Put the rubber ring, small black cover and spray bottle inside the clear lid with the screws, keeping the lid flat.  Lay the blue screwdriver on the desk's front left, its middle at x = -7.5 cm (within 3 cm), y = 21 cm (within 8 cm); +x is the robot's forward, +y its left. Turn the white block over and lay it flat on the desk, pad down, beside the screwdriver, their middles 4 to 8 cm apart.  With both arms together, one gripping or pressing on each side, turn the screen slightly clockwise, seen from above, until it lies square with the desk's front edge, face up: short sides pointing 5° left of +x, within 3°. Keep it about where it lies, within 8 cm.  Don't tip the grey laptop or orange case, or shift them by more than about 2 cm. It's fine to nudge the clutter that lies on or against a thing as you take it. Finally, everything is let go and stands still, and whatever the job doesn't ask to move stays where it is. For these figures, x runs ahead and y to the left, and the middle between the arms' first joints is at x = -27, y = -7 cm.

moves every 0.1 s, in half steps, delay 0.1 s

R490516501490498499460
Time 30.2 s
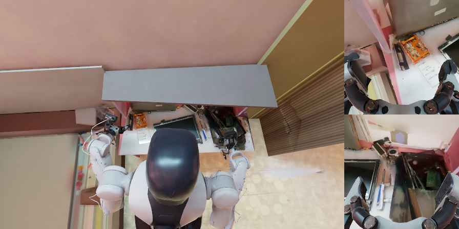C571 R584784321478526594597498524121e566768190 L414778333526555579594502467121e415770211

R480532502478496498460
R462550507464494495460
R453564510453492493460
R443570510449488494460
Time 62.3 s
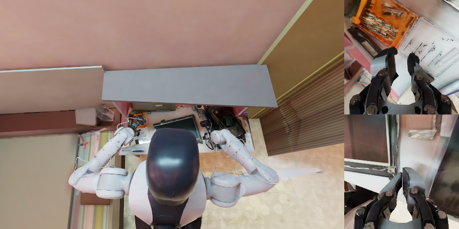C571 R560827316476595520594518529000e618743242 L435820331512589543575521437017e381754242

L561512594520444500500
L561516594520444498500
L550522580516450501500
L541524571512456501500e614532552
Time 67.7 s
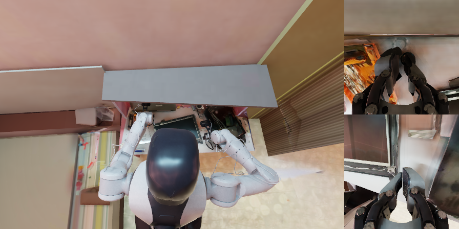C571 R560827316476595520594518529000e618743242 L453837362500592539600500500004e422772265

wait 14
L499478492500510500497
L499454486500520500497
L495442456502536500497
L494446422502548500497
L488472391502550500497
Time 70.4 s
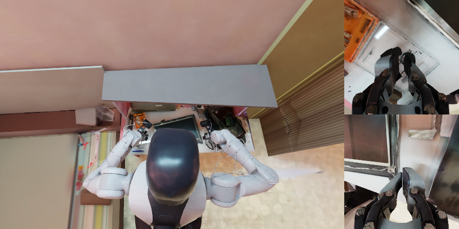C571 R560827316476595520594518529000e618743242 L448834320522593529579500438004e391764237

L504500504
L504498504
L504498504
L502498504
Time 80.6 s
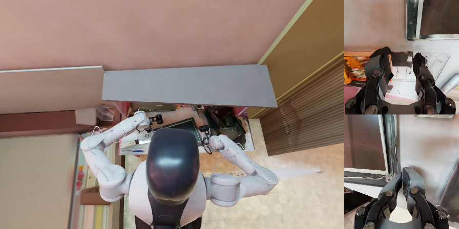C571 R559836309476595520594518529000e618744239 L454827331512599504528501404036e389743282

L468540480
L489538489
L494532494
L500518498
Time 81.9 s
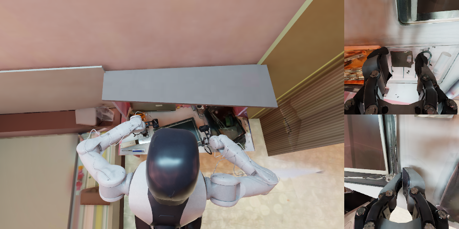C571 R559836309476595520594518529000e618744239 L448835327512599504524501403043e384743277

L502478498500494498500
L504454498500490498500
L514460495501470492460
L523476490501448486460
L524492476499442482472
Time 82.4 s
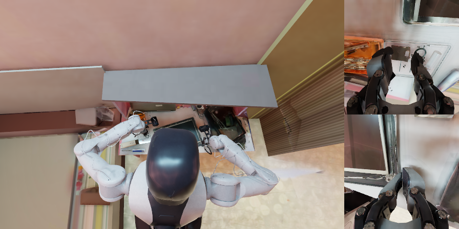C571 R559836309476595520594518529000e618744239 L449829326514599506541500409019e382741275

L526498478501442482492
L524500476499440484500
L526500476499440482500e497530454
L526500476499440482500e498534450
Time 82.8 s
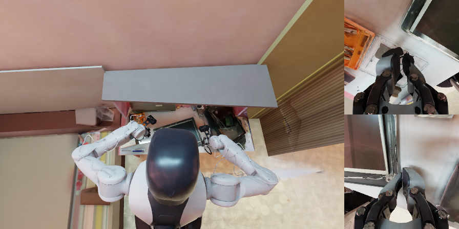C571 R559836309476595520594518529000e618744239 L454828323521596515577493437000e380744268

L528500474499440482500
L528500474499440482500
L528500474499440482500
L526500476499446484500
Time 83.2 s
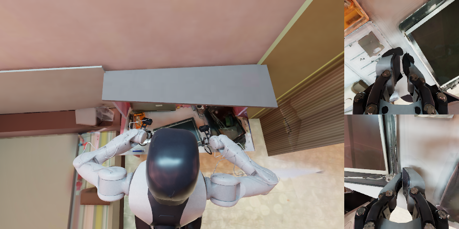C571 R559836309476595520594518529000e618744239 L458828319523594526596482478000e381751259

L526500478499452484500
L519500485499466488500e528542444
L513500487499478492500e526534452
L508498493500488494500
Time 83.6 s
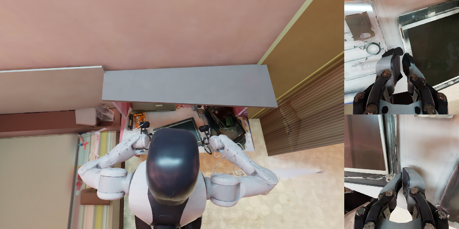C571 R559836309476595520594518529000e618744239 L462829316522592533596474507000e385758249

L504498498
L502496502
L504498502
L504498502
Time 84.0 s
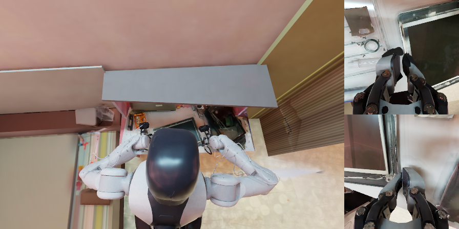C571 R559836309476595520594518529000e618744239 L462829315523591534596472511000e386760246

L502498502
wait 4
R500502498500496500500 L502514500
R498502498 L502528500
R496500498498494498500 L500534496
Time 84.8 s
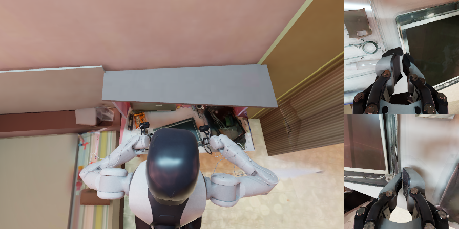C571 R559836309475595520594518530000e618744239 L463830316523591534595472510000e387761246

R496500498498492498500 L500532496
R494500500500494500500 L504524500e521518484
R494500500500494502500 L508518499e525520486
R494500496500498502500 L506510502498500500500
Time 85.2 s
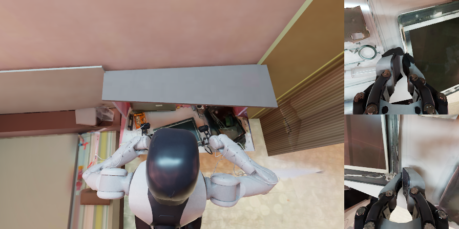C571 R559836309476595519593517533000e618744240 L464835316523591534595472510000e389763244

R493500492500504500500 L498504506498504502500
R491500483500508500500 L497500518500510502500
R488500475500512502500 L498500526502514500500e505502514
R483500467500514502500 L498500532500518500500e507502519
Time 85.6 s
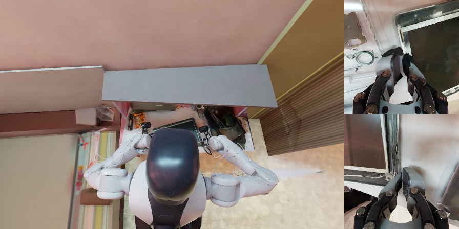C571 R559836307477595520594517528000e618744239 L464836318524591532596472506000e391764246

R481500463500516502500 L501500536500518500500
R477500462498518502500 L503500540502520500500
R477500462498518502500 L505502538500520500500
R475500466498516504500 L504502532500518502500
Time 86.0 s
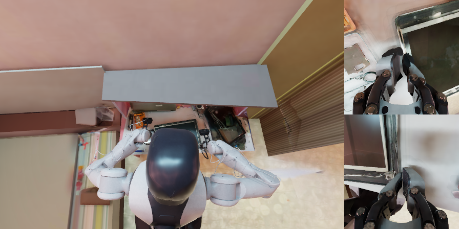C571 R557836301480595524597516516000e619743236 L464836325529591529596472492000e392764251

R500500500500500500500 L500500500500500500500
R500500500500500500500 L500500500500500500500
R509500507504508498500 L504502498
L498500506
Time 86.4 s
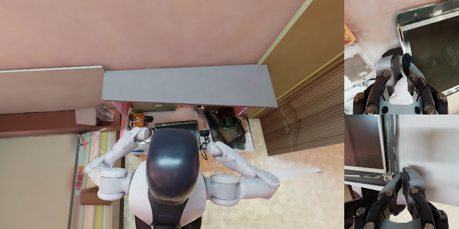C571 R557836300482595525598516511000e619742235 L465836327530591528595472488000e392763254

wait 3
R496496500
R492494501
R492494499500502500500 L502502502
R492496501 L502500504500504500500
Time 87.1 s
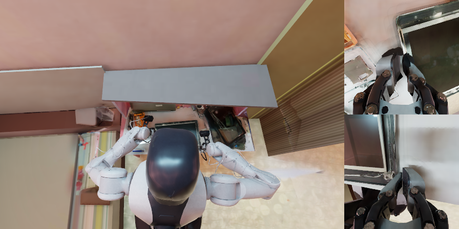C571 R557836299483595525598515509000e619742235 L465836328530591528595472487000e392763255

R488496497502504502500 L503500508500506500500
R485496493502506502500 L503500512500508500500
R485496493500504502500 L503500510
R484496497500504502500 L503500508500504500500
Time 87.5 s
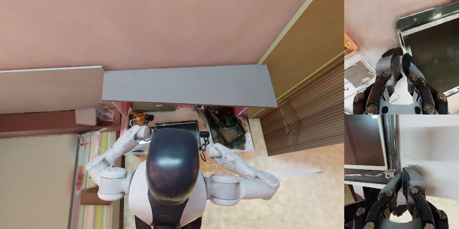C571 R556836297484595525599515506000e619743234 L465836330531591526595472483000e392763256

R488494501 L504500502
R488494503
R490496505 L504500498
R490496505 L504500498
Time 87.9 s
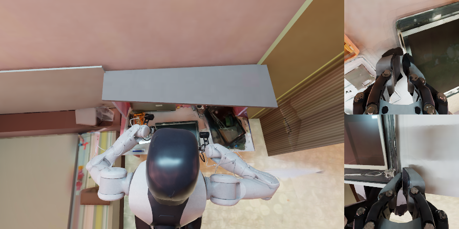C571 R555836297485596525599515504000e619743234 L465836331531591526594473482000e392762257

R490496505 L504500498
R490496505 L504500498
R492496505 L504500498
R492496505 L504500498
R492496503
R494496502 L502500498
R494496502
R494496502 L502500498
R494498502 L502500498
R494498502 L502500498
R494496502 L502500498
R494498502
R494498500
R494498500
R494498502
R502484502 L496486496
R510470501 L488472497
R523438506504498500500 L476436502
R531414512 L463408509506498502500
R549406540520496498540 L433400515518502503540
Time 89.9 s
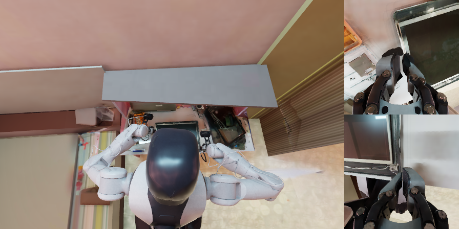C571 R556827297482595526598517505000e622735233 L463827329532591524594472481000e388759256

R567408565534492501540 L403408515526504502540
R584418572538490499540 L384420511528502504540e420422430
R588424574540490497540 L380424507528504504540e426408425
R581436566534492497540 L380426505528504504540
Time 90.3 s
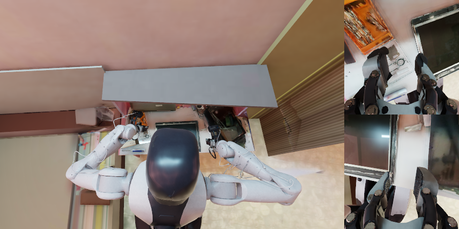C571 R566808310475585546597519516048e626713232 L446809331534586539593475473049e374744247

R574446557530492498540 L376428507529502506540
R557460542522496496540e492444503 L392438504525504508540
R546474529514498495535e494462504 L406448501521506508534
R523488514506498498520 L430464497514504505519e510510423
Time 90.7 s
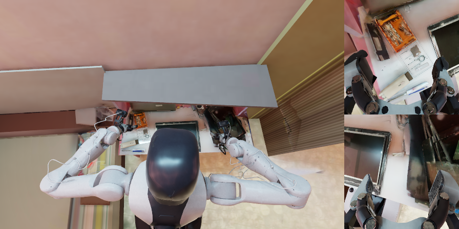C571 R577797320472574561595516525106e625698231 L425794333535577554592482465107e363722235

R517496507502502498508 L442476500510498503507
R510498503 L472484504506498502500
R510500503 L486492507
R510500501 L494496504
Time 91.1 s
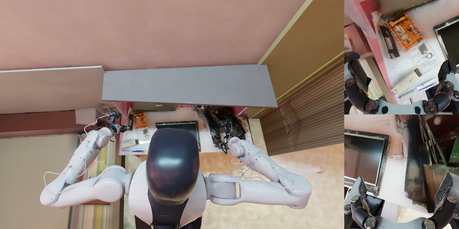C571 R578796321471573562595516525119e625696231 L416790332535574558592485464120e365724224

R510500501 L494496504
R506500502 L494496504
R504500502 L496496506
L496498504
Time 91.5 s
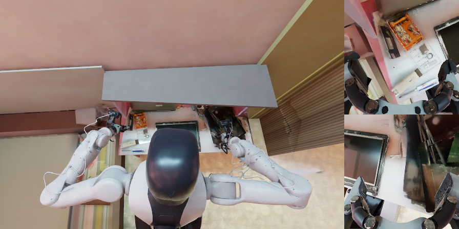C571 R579797321472574562596515525119e625696231 L416790332534574558592486464120e365724224

hold
hold
hold
hold
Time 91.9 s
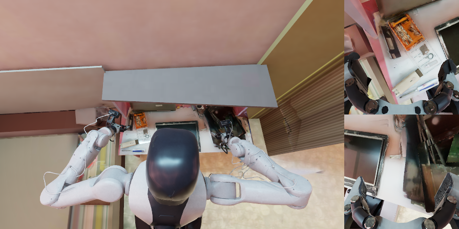C571 R579797321472574562596515525119e625696231 L416790332534574558592486464120e365724225

hold
hold
hold
hold
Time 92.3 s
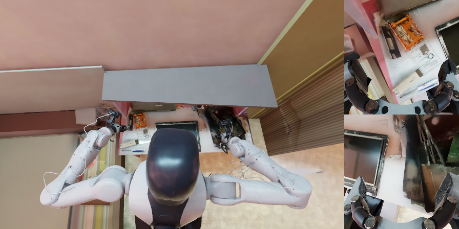C571 R579797321472574562596515525119e625696231 L416790332534574558592486464120e365724225

hold
hold
hold
hold
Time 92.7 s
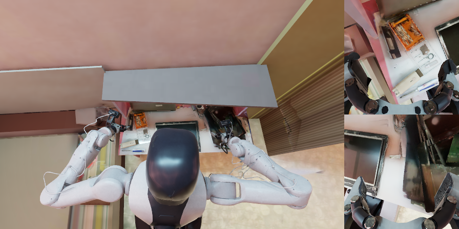C571 R579797321472574562596515525119e625696231 L416790333534574558592486464120e365724225

done
